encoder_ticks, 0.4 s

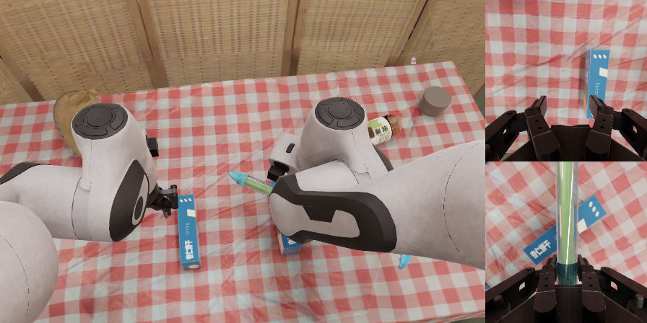R joints -10 3 21 -147 -1 150 -87, 444 -157 122, 0 1 -100, 81 -59 0, 26. L joints -11 -1 1 -145 2 144 -59, 453 167 156, 1 2 -100, 3 -100 -2, 60. Camera 131 19 891, 49 -7 -87, -13 -99 0
1938,2080,2288,381,2036,3749,1061,26,1919,2035,2054,401,2068,3688,1378,60

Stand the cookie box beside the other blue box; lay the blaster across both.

1971,2106,2321,417,2011,3732,983,0,1973,1959,2116,343,2059,3669,1511,60
